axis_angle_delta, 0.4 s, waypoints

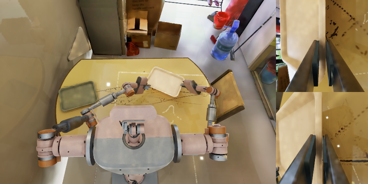R 599 -421 56, 61 42 -68, -34 -63 -70, 8. L 595 -133 56, 40 -65 -65, -61 33 -72, 8. Camera -193 -1 1250, 52 -3 -85, -2 -100 2

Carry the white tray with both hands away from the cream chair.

right position: -9.4 13.0 2.0; rotation: -0.01 -0.01 -1.00 11.3; gripper: 0.0
left position: -3.8 12.6 2.0; rotation: 0.03 -0.01 -1.00 11.0; gripper: 0.0
